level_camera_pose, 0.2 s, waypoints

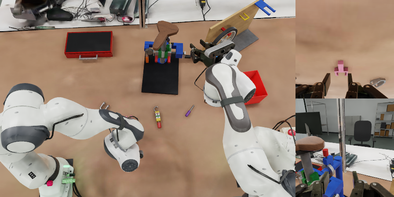R 219 829 644, -42 24 87, 90 -1 44, 49. L -109 1203 352, -10 75 66, -99 0 -14, 36. Camera 1267, -1 91 41, 100 1 0
R555707411458524587590499544049 L473801338490575566401500486036

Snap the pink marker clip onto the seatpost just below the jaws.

R555707411458525587590500544048 L472810346490575566401500486036
